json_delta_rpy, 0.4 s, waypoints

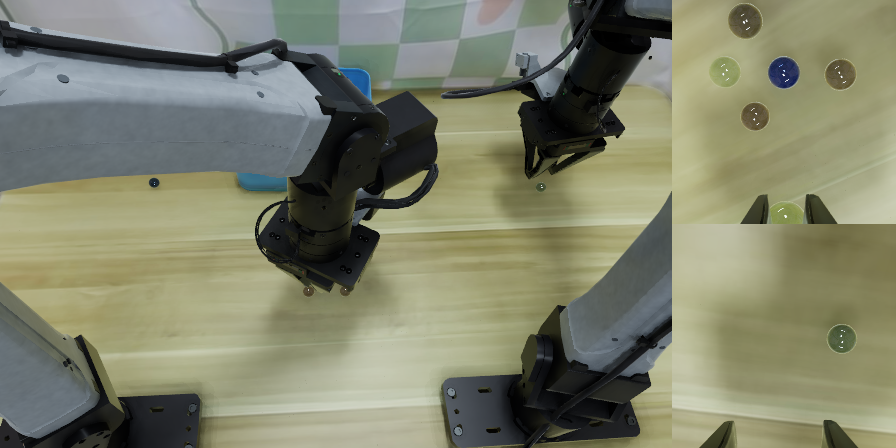R 284 -297 73, -3 1 -100, 15 -99 -1, 30. L 138 2 72, -2 4 -100, -50 -86 -3, 13. Camera -87 6 548, 53 -5 -85, -6 -100 2

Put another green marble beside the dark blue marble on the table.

{"right": {"position": {"x": 12.5, "y": -28.2, "z": -6.6}, "rotation": {"roll": -0.5, "pitch": -0.8, "yaw": -1.0}}, "left": {"position": {"x": 1.8, "y": -13.2, "z": -13.6}, "rotation": {"roll": -1.5, "pitch": -0.2, "yaw": 0.6}, "grip": 0.09}}
